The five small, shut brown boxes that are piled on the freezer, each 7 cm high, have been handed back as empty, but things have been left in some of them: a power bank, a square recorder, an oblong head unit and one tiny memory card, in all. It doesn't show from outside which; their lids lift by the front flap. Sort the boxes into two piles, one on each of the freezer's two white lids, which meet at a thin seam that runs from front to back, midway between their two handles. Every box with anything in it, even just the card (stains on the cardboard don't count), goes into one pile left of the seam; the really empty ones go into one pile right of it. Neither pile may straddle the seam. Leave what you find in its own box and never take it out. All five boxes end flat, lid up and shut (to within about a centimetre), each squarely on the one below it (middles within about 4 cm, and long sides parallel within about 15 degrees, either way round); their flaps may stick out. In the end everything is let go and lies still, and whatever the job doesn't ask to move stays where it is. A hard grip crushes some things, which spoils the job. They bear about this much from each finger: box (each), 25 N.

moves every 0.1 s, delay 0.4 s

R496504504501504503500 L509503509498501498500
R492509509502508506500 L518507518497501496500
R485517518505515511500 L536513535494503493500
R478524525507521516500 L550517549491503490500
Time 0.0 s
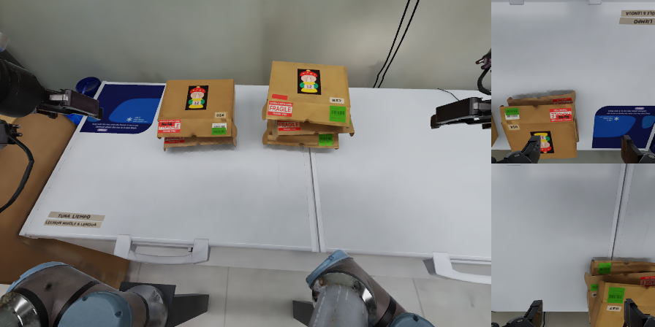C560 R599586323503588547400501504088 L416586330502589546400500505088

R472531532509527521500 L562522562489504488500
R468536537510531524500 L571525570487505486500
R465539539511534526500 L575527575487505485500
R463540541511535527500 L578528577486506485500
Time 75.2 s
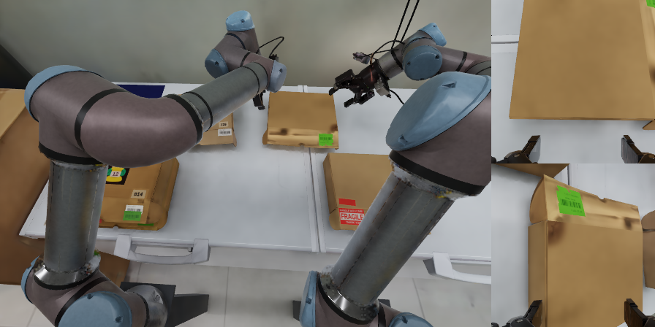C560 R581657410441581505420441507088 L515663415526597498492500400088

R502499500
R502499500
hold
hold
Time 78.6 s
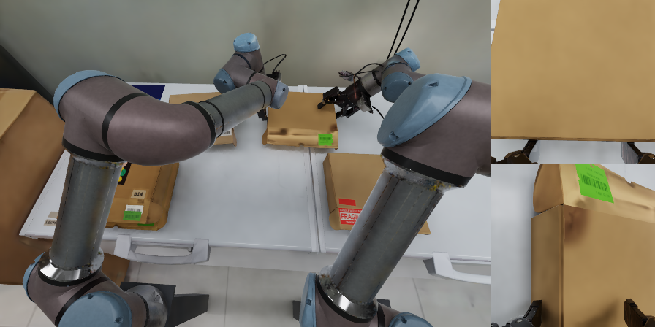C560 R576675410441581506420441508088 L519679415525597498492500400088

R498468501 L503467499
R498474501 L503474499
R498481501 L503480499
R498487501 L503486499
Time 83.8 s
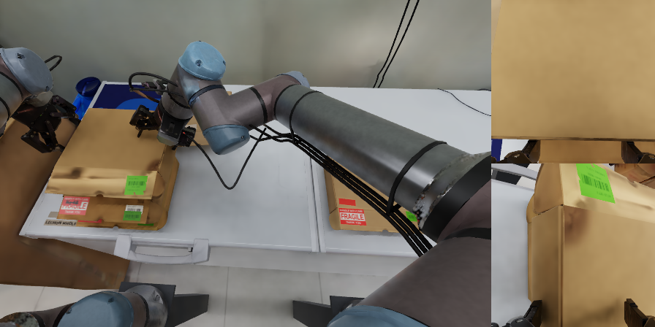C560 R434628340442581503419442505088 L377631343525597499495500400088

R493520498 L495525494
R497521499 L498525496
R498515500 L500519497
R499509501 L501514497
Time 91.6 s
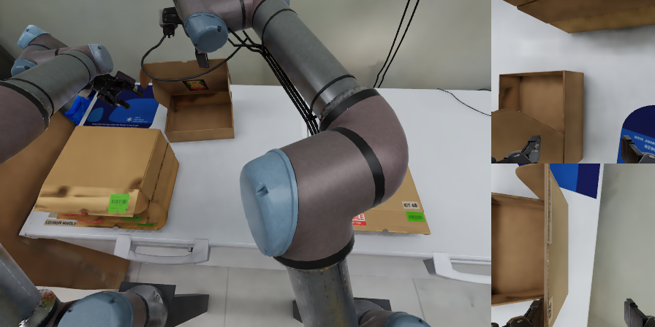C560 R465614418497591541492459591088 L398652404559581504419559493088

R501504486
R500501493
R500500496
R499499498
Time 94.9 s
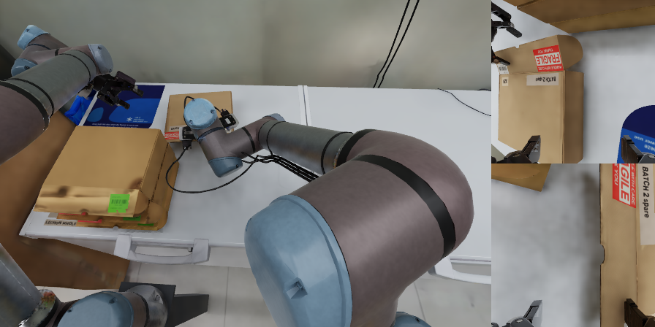C560 R469675371497594535493465593088 L398652404559581504419559493088

R511452520495499503500
R521465539490499506500 L509502501
R529477555486498509500 L519503502
R538489572482498512500 L538506503
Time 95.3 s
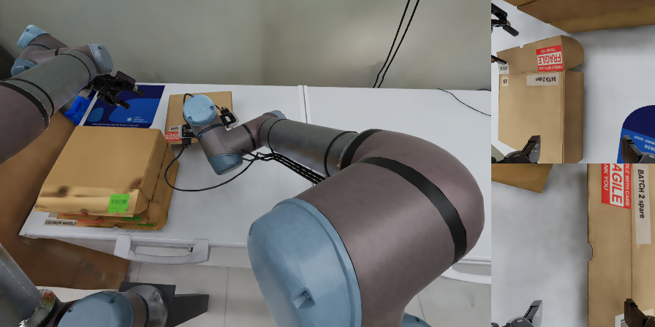C560 R469671371497594534492466594088 L398652404559581504419559493088

R545500583479497514500 L554509503
R547505587478497514500 L563509504
R548508587478497514500 L568510504
R541507573482498512500 L560509503
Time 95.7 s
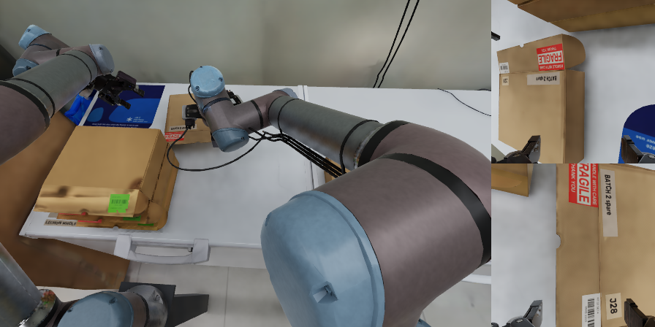C560 R473662379493596527493472596088 L399653405559581504419559493088

R535506560485498510500 L551507502
R524503540490499507500 L535505501
R515502525494499505500 L522503500
R509500513496500503500 L513501499
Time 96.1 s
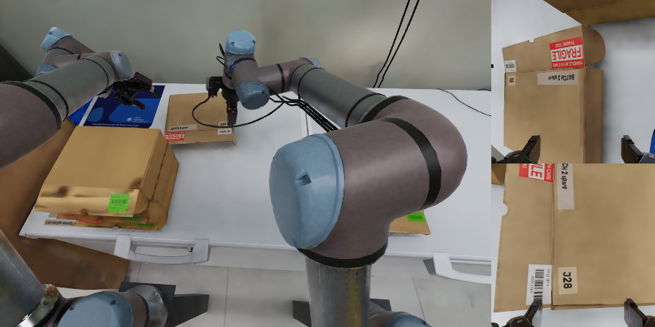C560 R483663400482598509492489599088 L413655406558581504419559493088

R504499506 L507500499
R502499503 L503499499
R501499501
hold
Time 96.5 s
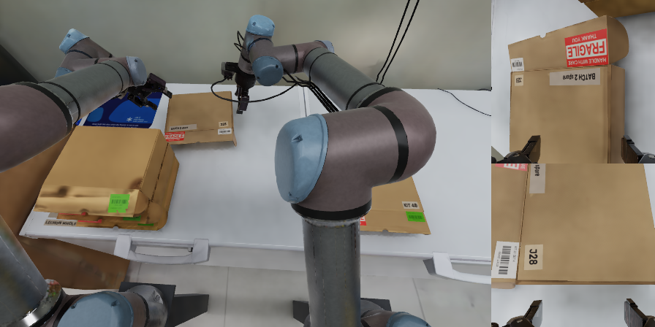C560 R490665412475597499492499600088 L422657407559581504419559493088

L498500500
L498500500
L498500500
L498500500
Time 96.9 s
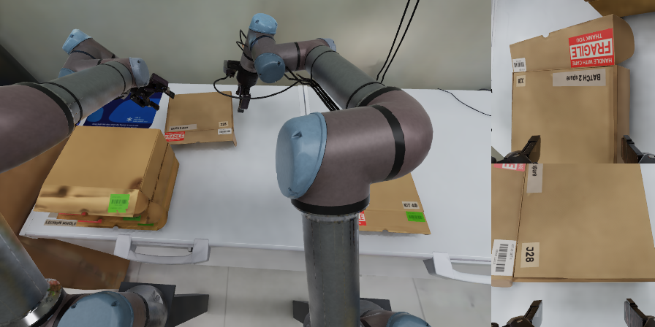C560 R490665413474597498492500600088 L424657407559581504419559493088

L498500500
hold
hold
hold
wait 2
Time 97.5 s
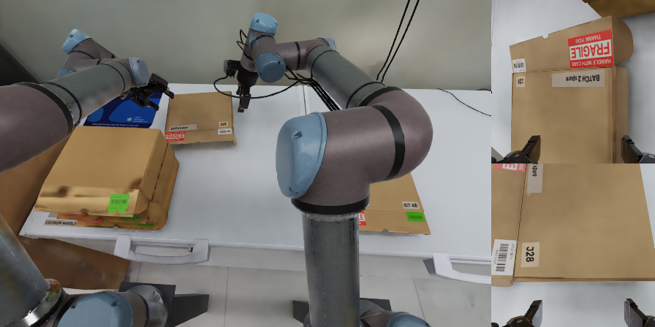C560 R490664413474597497492501600088 L424657407559581504419559493088

hold
R499508500 L501512500
R499518500 L502523500
R498532500 L503540500
R496545500 L504555499
R494546500 L507555499
R493542499 L508550499
R488532499 L513538499
R484523498 L518527499
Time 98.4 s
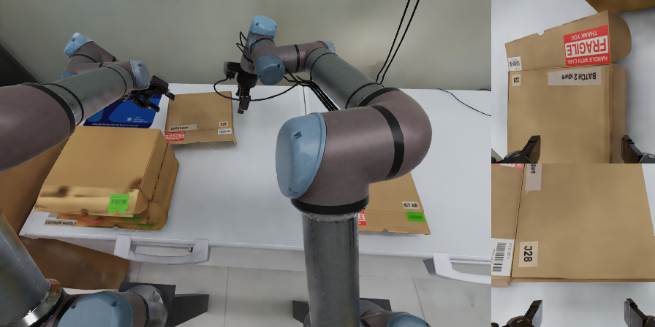C560 R490667413474597498492500600088 L424661407558581505419559493088

R487515498 L516517499
R490510499 L512510499
R494506500 L507507499
R497504501 L504505499
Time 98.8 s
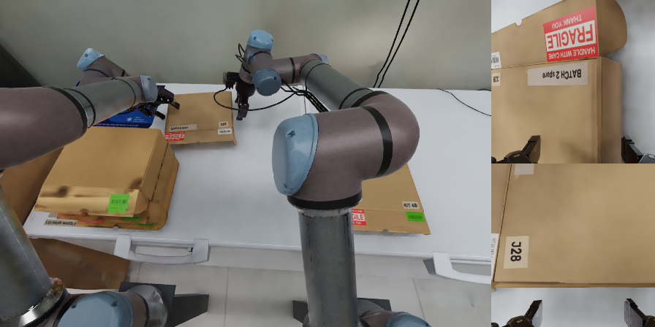C560 R488677413474597498492500600088 L425672407559581505419559493088

R499503501 L502504498
R500503501 L502503498
R500503500 L501503498
R500502500 L501502499
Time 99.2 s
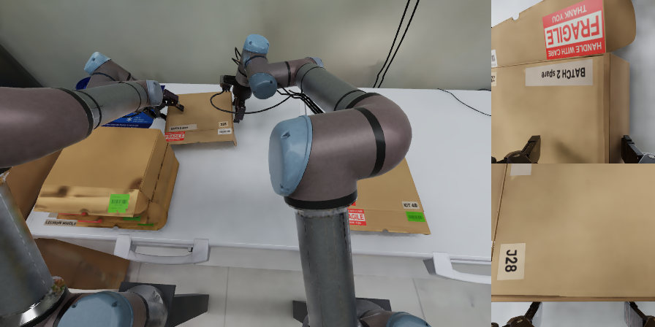C560 R486679412474597498492500600088 L428674408559581505419559493088

hold
hold
hold
hold
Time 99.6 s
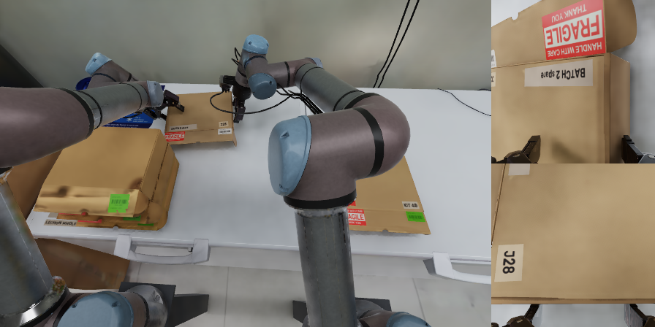C560 R485679412474597498492500600088 L429675407558581505419559493088

hold
R499500499 L502500500
R499499499 L502499500
R499497499 L502498500
R499492499 L501493500
R499488499 L501488500
R499480500 L501480500
R498472500 L501472501
R498468501 L501467502
R498468500 L501467502
R498474500 L501473502
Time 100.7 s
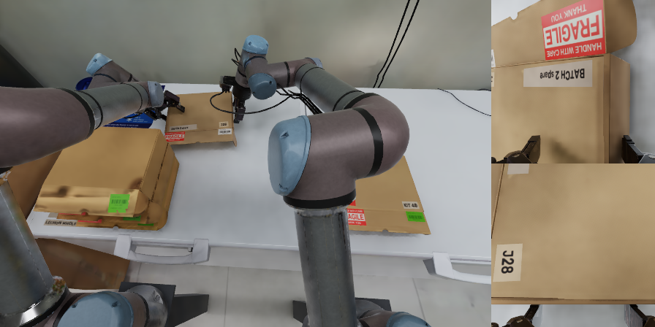C560 R486680412474597497492501600088 L429675407558581504419558493088

R498481500 L501480502
R498487500 L501486502
R498491500 L501490502
R498493500 L501492502
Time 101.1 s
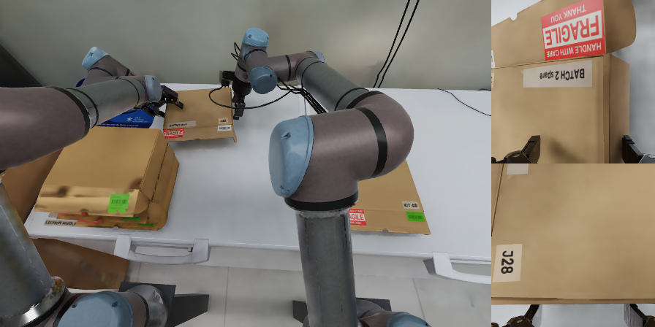C560 R486674412474597497492501600088 L429669407558581504419558492088

R498494500 L501493502
R498494500 L501494502
R498495500 L501494502
R498483499 L501482502
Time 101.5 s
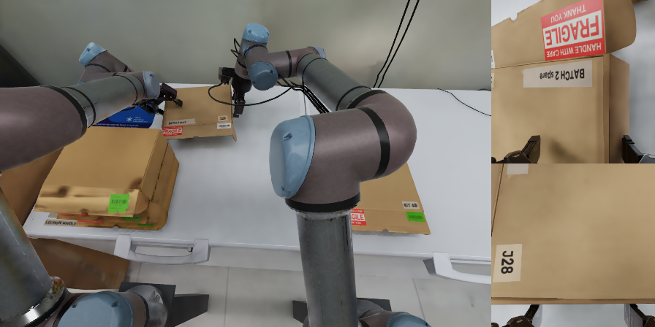C560 R486671412474597497492501600088 L429667407558581504419558492088

R498471499 L501471502
R499451499 L502451502
R499435498 L502434502
R507432499501501500500 L510431503
R515433499 L518431503
R534443500 L537441504501501500500
R550452500 L553450505
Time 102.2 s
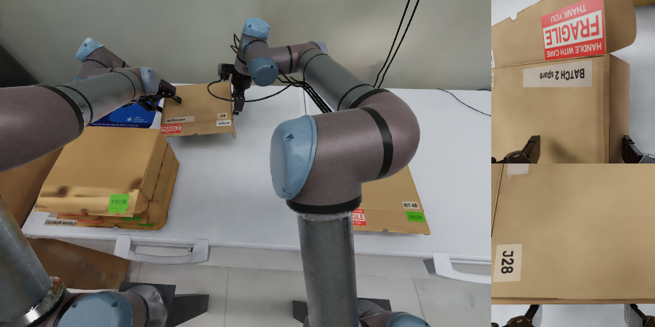C560 R486666412474597497492501600088 L429662407558581504419558492088

R567464501501502500500 L570463506501502500500
R579474501 L582473506
R587484501 L590481507501502499500
R591490502 L594486507
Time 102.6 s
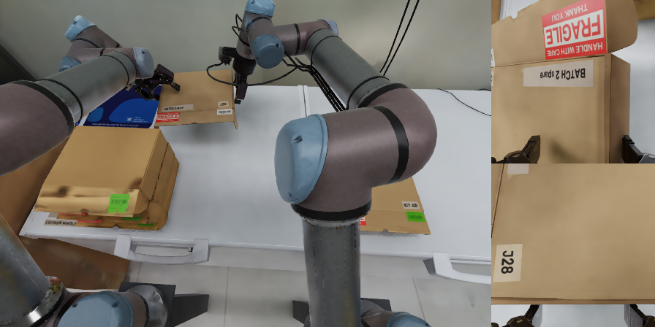C560 R489651412475597497493501600088 L433647408558581504419558493088

R593493502500502501500 L596490507502502499500
R594495502 L597493507
R595496500 L598496506501502500500
R595496499 L598496505
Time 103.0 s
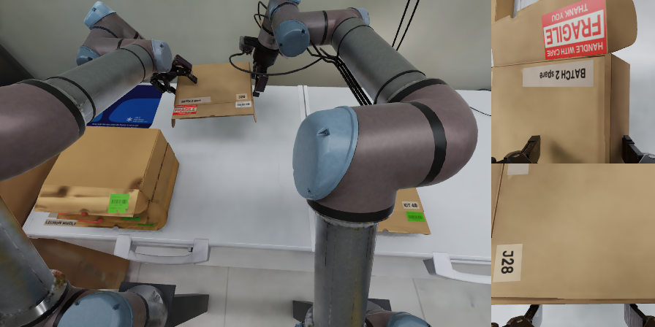C560 R507645414475597498494500600088 L451641409558581503419558494088

R595497495500501500500 L598496501501502500500
R595497492501502500500 L598496498
R594497486 L597496492501502499500
R594497481 L596496487
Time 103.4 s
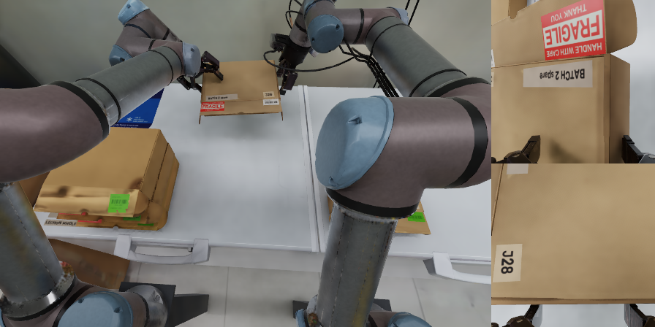C560 R530644415475597498496501600088 L474640411558581503419558495088

R592497474500502500500 L594496479500502499500
R590497468 L593496473
R587497460 L590496466500502499500
R585497454500502500500 L587496460
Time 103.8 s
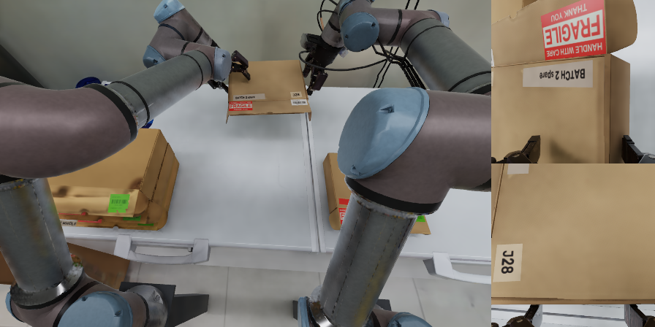C560 R554644414474597499497500600088 L497640411558581502419558496088

R580497446 L582497452501502500500
R576497440 L578497446501502500500
R572498434501502500500 L573494439
R568498430 L569493435501502499500
